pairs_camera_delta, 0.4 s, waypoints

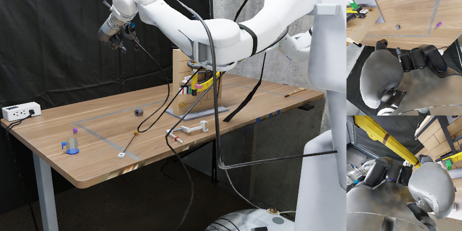R 81 -209 1347, -59 -32 74, 80 -19 56, 19, tips -78 -148 222, -76 -176 223, -38 -138 130, -17 -140 127, 0 -149 119. L -156 -237 1262, 37 69 62, -88 5 47, 36, tips -58 147 220, -57 194 221, -22 149 125, -2 151 121, 15 158 110. Camera 496, 0 -95 -32

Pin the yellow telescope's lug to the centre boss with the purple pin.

R: position x=+83 y=+60 z=+70 rotation rx=+1.1 ry=+1.8 rz=+1.3 grip=-19 thumb thumb_x=+0 thumb_y=+0 thumb_z=+0 index index_x=+0 index_y=+0 index_z=+0 | L: position x=-102 y=+103 z=+42 rotation rx=-8.5 ry=-14.3 rz=-0.6 grip=+3 thumb thumb_x=+0 thumb_y=+0 thumb_z=+0 index index_x=+0 index_y=+0 index_z=+0 little little_x=+0 little_y=+0 little_z=+0
